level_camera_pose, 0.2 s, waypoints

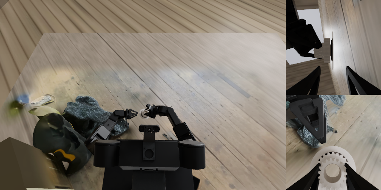R 3 1208 584, -79 58 21, 26 1 97, 41. L -81 1227 577, 96 25 14, -26 96 6, 44. Camera 1442, -1 85 53, 100 2 0
R501802396421558521526501597041 L480807394596525514474596506044

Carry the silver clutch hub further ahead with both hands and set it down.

R501802396421558521526500597000 L487809395596525514474596506022
